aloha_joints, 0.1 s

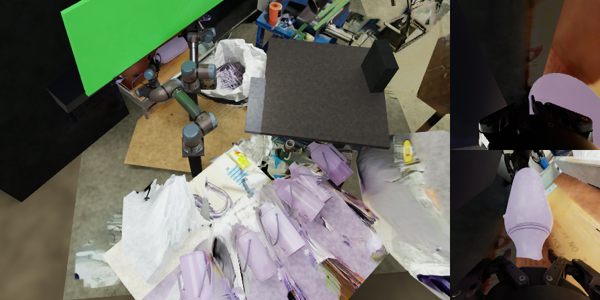R joints 35 -183 -36 6 54 -94, -312 678 165, 9 90 -44, 39 -43 -81, 87. L joints -5 -243 103 -153 171 162, -84 855 257, -99 1 -13, 13 -10 -99, 8. Camera 122 -1442 2481, 4 45 -89, 100 -8 1
[-0.083, -4.246, 1.795, -2.678, 2.992, 2.833, 0.09, 0.605, -3.189, -0.630, 0.108, 0.942, -1.644, 1.00]

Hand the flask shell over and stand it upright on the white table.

[-0.083, -4.246, 1.795, -2.678, 2.992, 2.833, 0.00, 0.605, -3.189, -0.630, 0.108, 0.942, -1.644, 0.54]
